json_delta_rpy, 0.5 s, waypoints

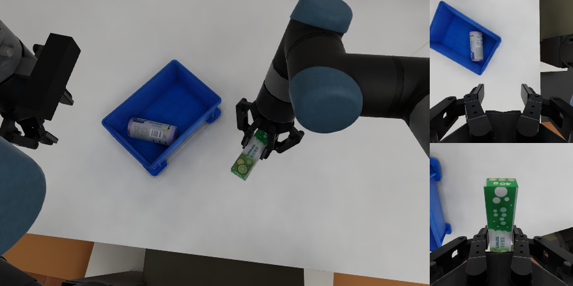R 367 -54 140, -37 18 -91, -45 -89 1, 32. L 322 264 308, 0 0 -100, -99 12 0, 56. Camera 149 3 758, 33 4 -94, 11 -99 0

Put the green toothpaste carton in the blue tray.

{"right": {"position": {"x": 78.8, "y": 138.6, "z": -8.0}, "rotation": {"roll": -0.1, "pitch": -0.1, "yaw": -41.3}, "grip": 0.25}}
